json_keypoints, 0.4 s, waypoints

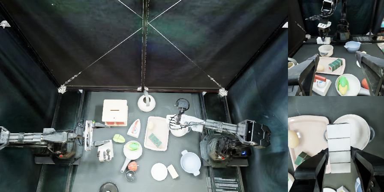R 138 -209 150, 26 -3 -97, -16 -99 -1, 36. L 32 179 277, 8 -100 1, -100 -8 -1, 68. Camera -216 9 1257, 43 -1 -90, 1 -100 2
{"right": {"points": [107.7, -205.0, 266.1, 143.0, -180.9, 150.5, 133.9, -236.4, 149.8]}, "left": {"points": [22.1, 298.2, 276.4, -12.1, 175.0, 276.7, 76.0, 182.3, 277.2]}}

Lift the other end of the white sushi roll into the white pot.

{"right": {"points": [105.9, -226.1, 242.5, 139.2, -211.1, 126.4, 132.7, -251.6, 126.5]}, "left": {"points": [22.1, 298.1, 276.4, -12.1, 174.9, 276.9, 76.0, 182.2, 277.3]}}
